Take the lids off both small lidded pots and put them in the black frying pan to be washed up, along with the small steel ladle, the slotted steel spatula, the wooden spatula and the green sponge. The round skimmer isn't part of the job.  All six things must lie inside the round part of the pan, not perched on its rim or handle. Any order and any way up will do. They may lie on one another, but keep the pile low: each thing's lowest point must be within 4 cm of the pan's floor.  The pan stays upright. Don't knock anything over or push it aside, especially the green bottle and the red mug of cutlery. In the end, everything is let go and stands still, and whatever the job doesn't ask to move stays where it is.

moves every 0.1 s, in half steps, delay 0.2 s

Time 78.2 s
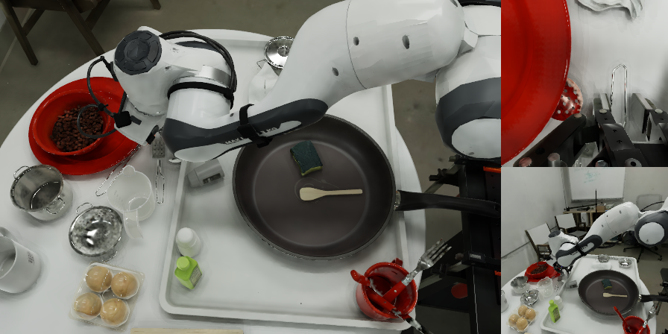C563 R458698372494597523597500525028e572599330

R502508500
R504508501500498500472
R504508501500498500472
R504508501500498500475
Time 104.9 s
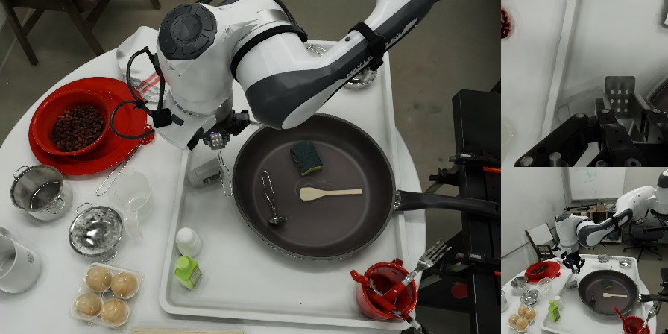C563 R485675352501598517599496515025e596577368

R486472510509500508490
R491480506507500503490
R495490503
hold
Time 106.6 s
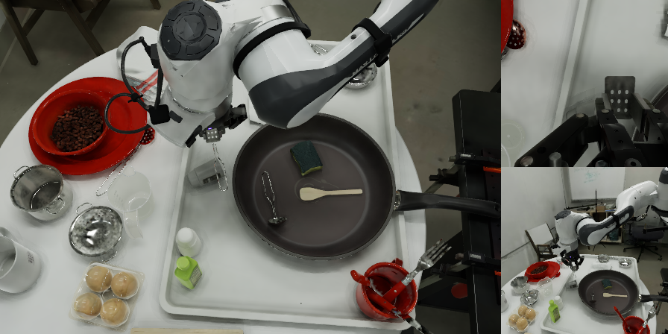C563 R483671353497597523599500515025e596573367

hold
hold
hold
hold
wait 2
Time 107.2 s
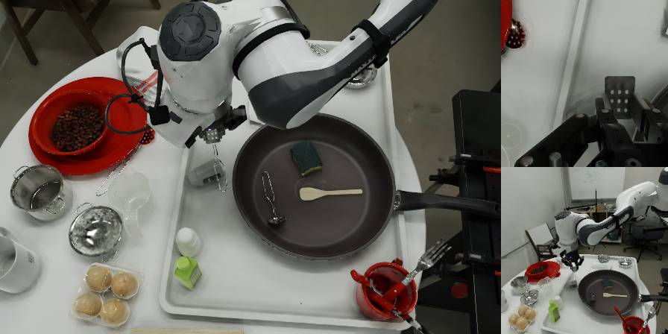C563 R483671353497597522599500515025e596573367

Re496474489
Re491448474
Re483424458
R501488506e480404443
R502478511e480396433
R502476511e481400427
R505484507e480412423
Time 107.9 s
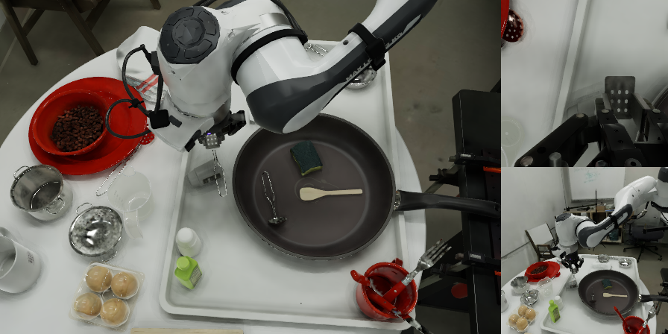C563 R483673352497598520599500515025e594567362

R510500502e480426423
R515514495e480440423
R518522491e480452423
R514522490e478460421
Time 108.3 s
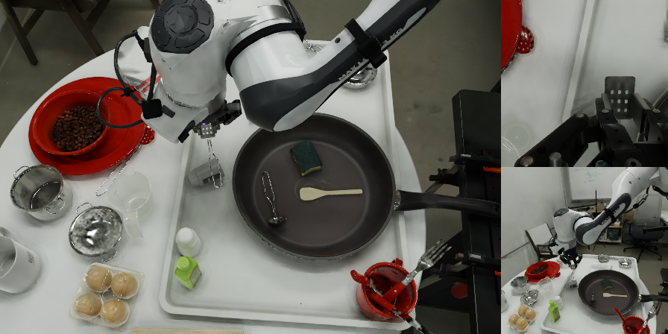C563 R481668354496597523599500514025e590554350

R508516489e478466414
R502506490e477470408
R498498491
R496496491
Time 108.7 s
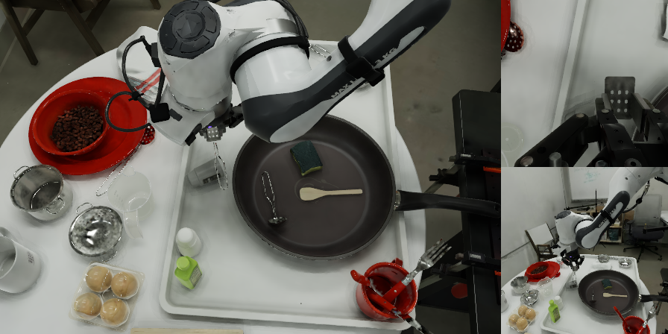C563 R484671354498597522599499514025e587548339

R497498495
R498504500
R499508504
R498506500
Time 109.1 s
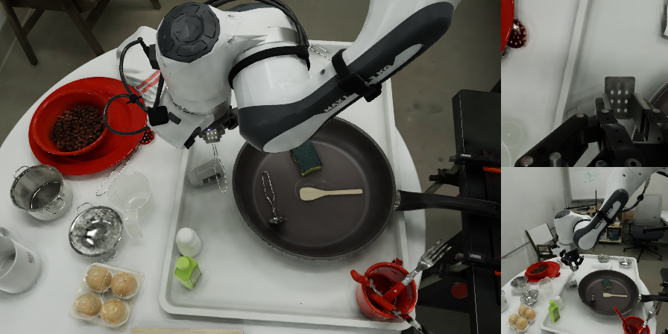C563 R483670353497597523599499515025e586545332

R497506495
R495504493
R495504493
R496502497
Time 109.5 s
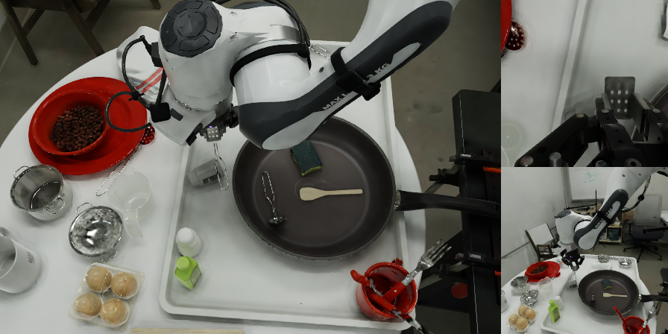C563 R484671354497597522599500515025e586545332

hold
R497502504
R497502504
hold
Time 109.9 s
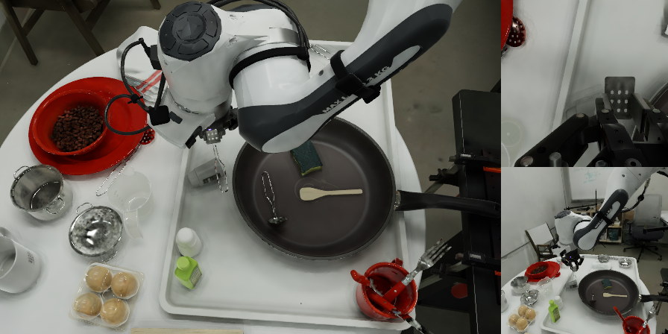C563 R483671353497597522599499515025e585545332

hold
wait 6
R517504495
R534506490
R564508484
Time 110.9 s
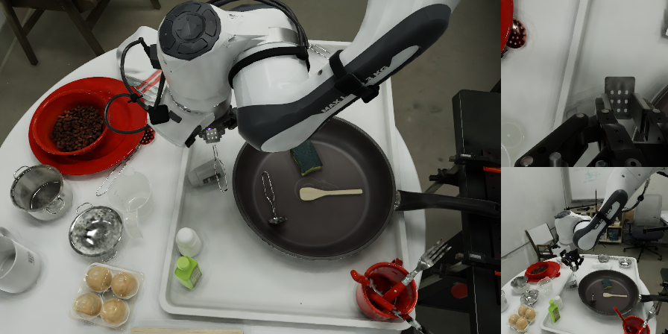C563 R483671353497597522599500515025e585545332

R590508478502500502490
R595500481
R607494482506500501490
R616492481508500501490
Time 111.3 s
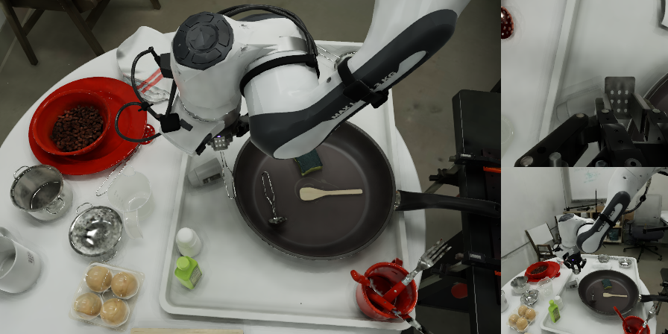C563 R488675351497598520599500515025e586544332

R616492481508500501490
R616508481507500503490
R612520480507500503490
R601528481507498503490
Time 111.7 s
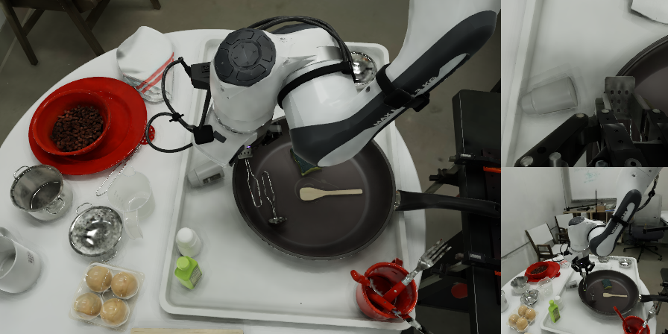C563 R500677348497598521599499515025e590538330

R581536481506498501490
R558538484506498501490
R539536489
R526534491
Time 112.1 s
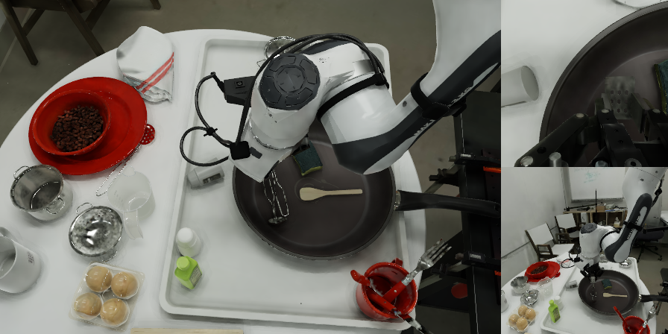C563 R512684346497597523599499515025e591536329

R520534492
R516522493
R513518494
R509516496
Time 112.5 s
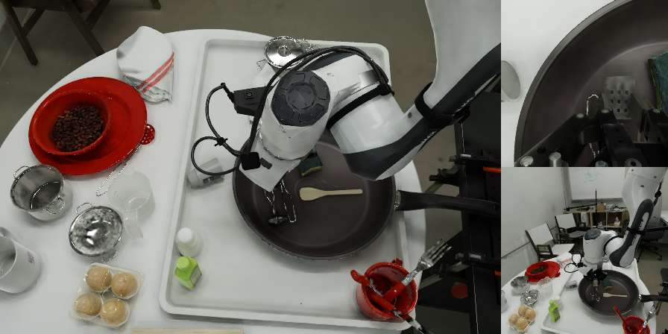C563 R515689345497597524599499515025e590538328

R507516495
R507518493
R505518495
R505518495
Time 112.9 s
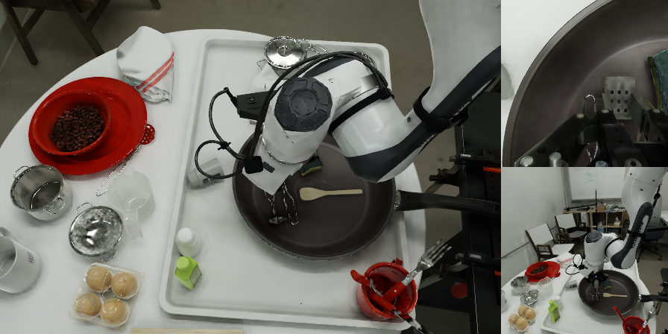C563 R517692345497597524599499515025e588540328

R503512496
R501508496
R498504498
R498500498
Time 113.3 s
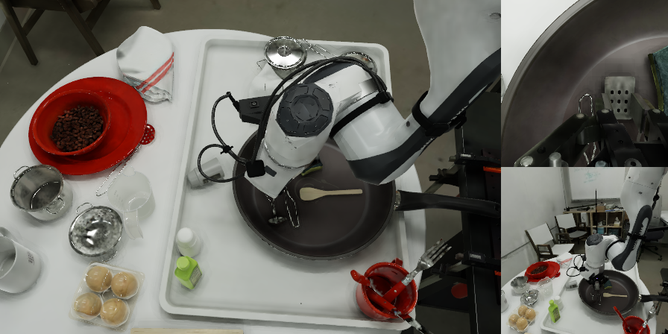C563 R517695345497597524599499515025e587541328

hold
hold
hold
R503500496
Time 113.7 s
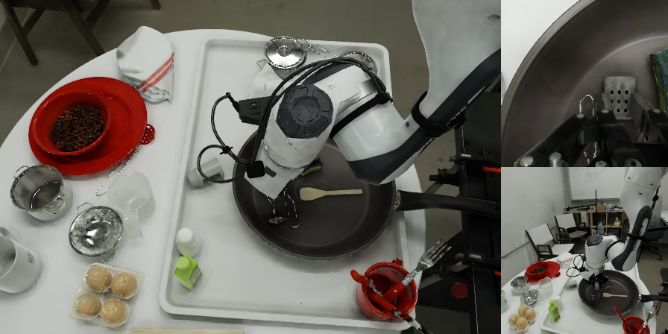C563 R517695345497597524599499515025e587541328

R505500497
R504500499
R506500499
R504500499
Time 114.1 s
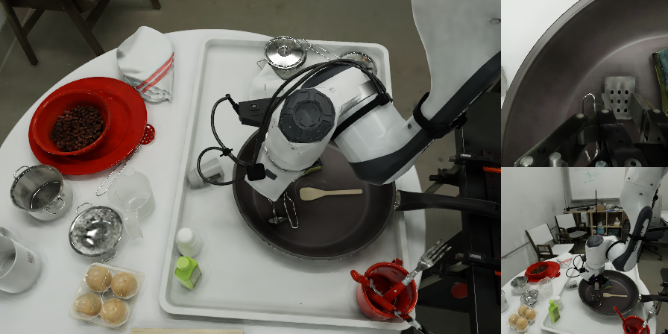C563 R517695344496597525599500516025e587541327

R504498499
R504498499
hold
hold
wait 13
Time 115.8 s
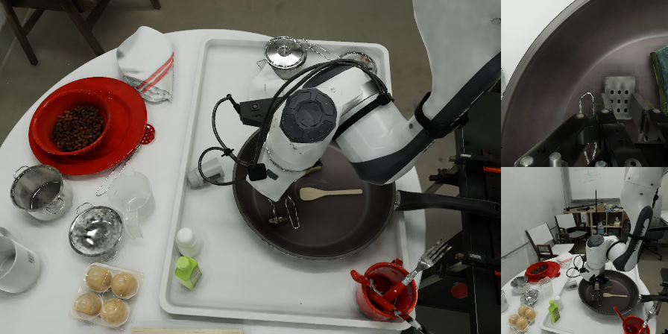C563 R517695344496597525599500516025e587541327

hold
R500502500500502500518
R500500500500502500518
R500500500500500500518
R500500500500500500510
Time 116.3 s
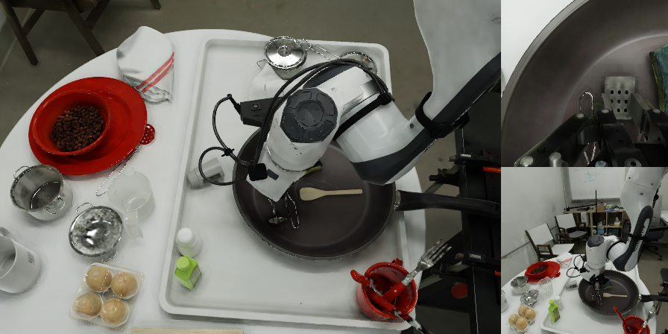C563 R517695344496597525599500516028e587541327

hold
hold
hold
hold
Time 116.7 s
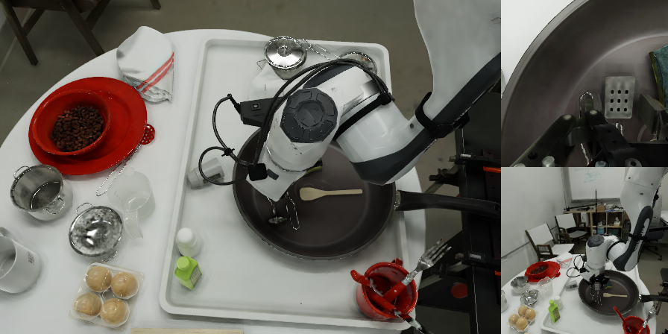C563 R517695344496597525599500515042e587540327

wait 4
R500480502
R499460504
R501420516496500499488
R505390525494498497488
R513396549493496495491
R518416568491496492500
R522440579489496492500
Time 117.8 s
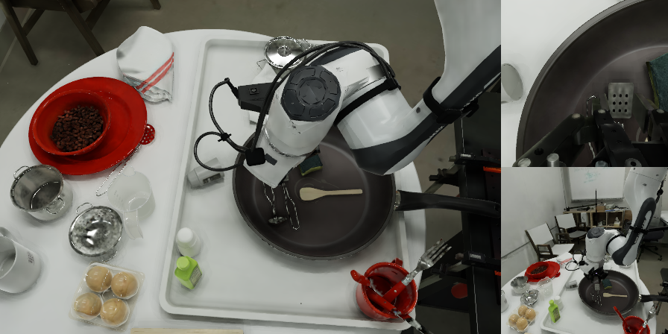C563 R515685347494597524599503515030e592536329

R520470555491496492500
R516486556491496492500
R512496557489496492500
R507496569489496492500
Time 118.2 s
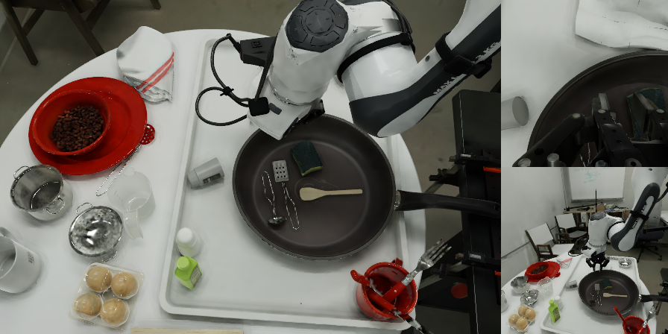C563 R517675360494598521599503516030e600530334

R499496557491496494500
R494498564491496494500
R491502568489496494500
R489504577487494493500
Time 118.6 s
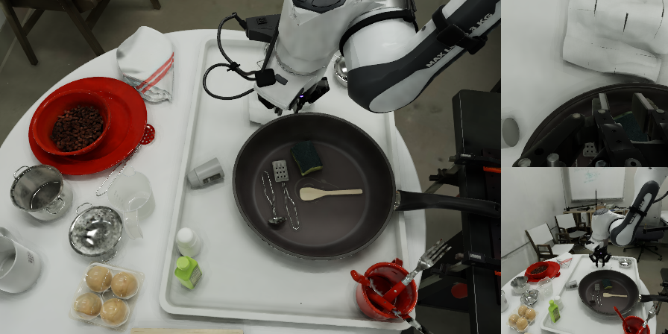C563 R520674370495598518599502517030e603530339

R487508561489496494500
R485512566487496495500
R485514568485496495500
R483512578485494495500
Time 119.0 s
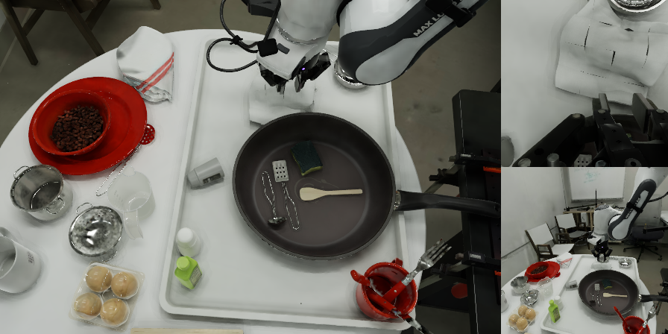C563 R521672382496599515598501518030e606531344

R482512562487496495500
R482514564487496495500
R481514568485496495500
R481512578482496497500
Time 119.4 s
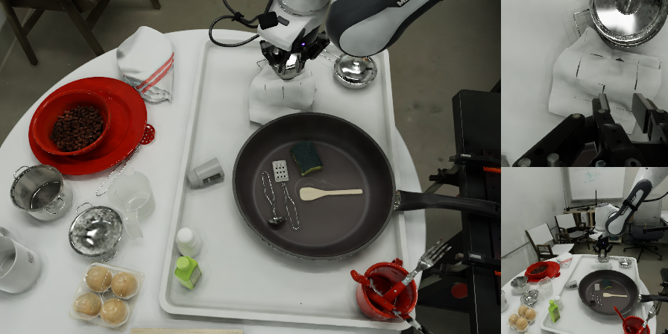C563 R522671393498599512598500519030e607534350

R482512562484496497500
R482516562484496499500
R481520556484496497500
R480520551484496497500
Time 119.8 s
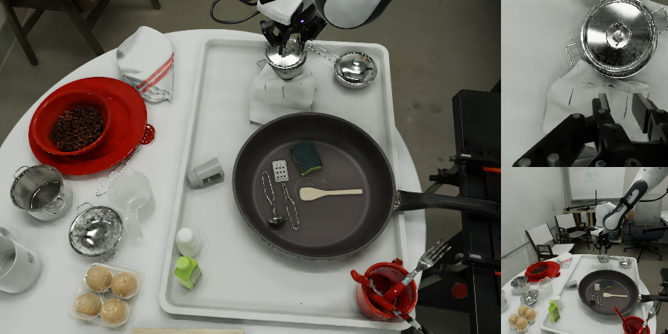C563 R523670405499600509598499520030e608538355

R479520547486496499500
R480520539486496499500
R481518523488498500500
R481520517488498500500
